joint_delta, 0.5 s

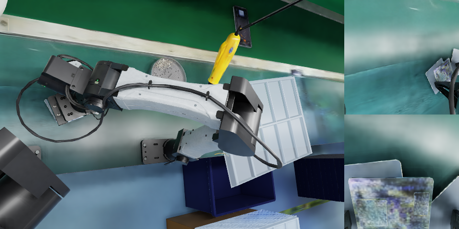R joints 66 104 62 -47 0 44, 129 54 17, 2 2 -100, 37 -93 -1, 80. L joints 43 72 50 -79 35 45, 172 260 125, 27 -53 -80, -4 -84 54, 88. Camera 4 196 702, 13 -53 -84, -8 -85 53

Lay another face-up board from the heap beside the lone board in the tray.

R502522517494493502488 L500500500500500500501
